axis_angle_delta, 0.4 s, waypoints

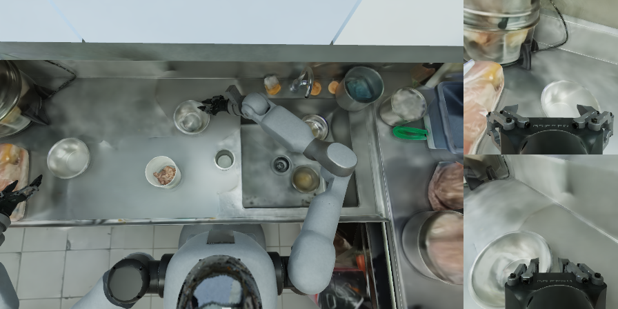R 618 87 41, 29 72 -63, 83 -52 -22, 33. L 287 697 154, 78 0 -62, 17 -96 21, 101. Camera 152 -5 1147, 21 -3 -98, -1 -100 3

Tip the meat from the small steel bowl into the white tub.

right position: -0.2 -0.5 0.5; rotation: -0.87 0.48 0.15 0.5; gripper: 3.4
left position: 0.0 0.0 0.0; rotation: -0.42 0.47 0.78 0.6; gripper: 10.2
